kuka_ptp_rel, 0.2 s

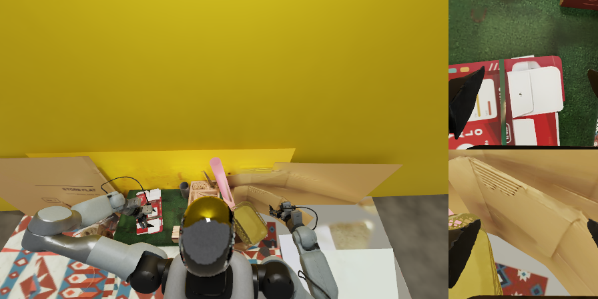R joints -100 44 55 128 47 -35 -5, 421 -324 174, 79 23 -57, 28 -96 0, 92. L joints 84 25 -8 -102 -47 -11 39, 311 389 102, 7 -41 -91, -98 -17 0, 90. Camera -101 -47 1322, 62 4 -79, 6 -100 0

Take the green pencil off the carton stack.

L: PTP_REL {A1 1.17, A2 -1.05, A3 -0.96, A4 4.43, A5 -0.48, A6 -1.78, A7 2.40}
L: GRIP(89.9)
